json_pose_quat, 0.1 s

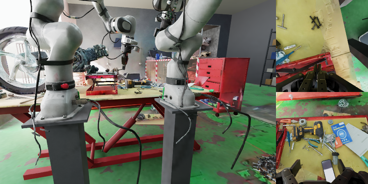R 349 -352 384, 46 1 -89, -1 -100 -2, 90. L 324 -39 191, 4 16 -99, -94 34 2, 5. Camera -685 87 233, 95 -22 -22, -23 -97 0
{"right": {"position": [0.349, -0.352, 0.384], "rotation": [0.008, -0.972, 0.008, -0.236], "gripper": 0.090}, "left": {"position": [0.324, -0.039, 0.191], "rotation": [0.064, -0.573, 0.815, 0.056], "gripper": 0.005}}

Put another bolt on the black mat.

{"left": {"position": [0.328, 0.013, 0.201], "rotation": [0.087, -0.643, 0.757, 0.074], "gripper": 0.000}}
